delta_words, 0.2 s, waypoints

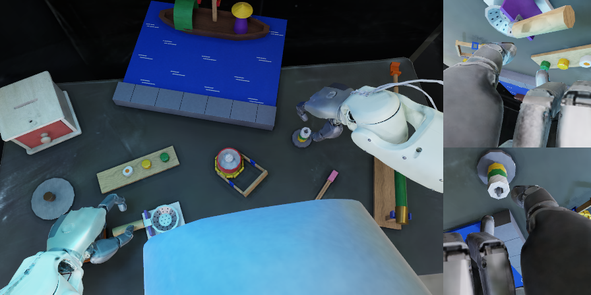R 222 704 330, 0 100 0, 29 0 -96, 35, tips -44 -74 199, -40 -115 198, -20 -77 98, -1 -80 91, 17 -86 81. L -209 682 97, 37 91 21, -43 -3 90, 35, tips -48 76 197, -46 119 197, -20 75 101, 1 78 94, 18 84 83. Camera 791, 0 93 36, 100 0 0

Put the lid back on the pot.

R right 0 tipaway 0 open 2t500500500i500501500m500500500 L left 1 up 3 away 2 tipaway 0 open 3t500500500i500500500
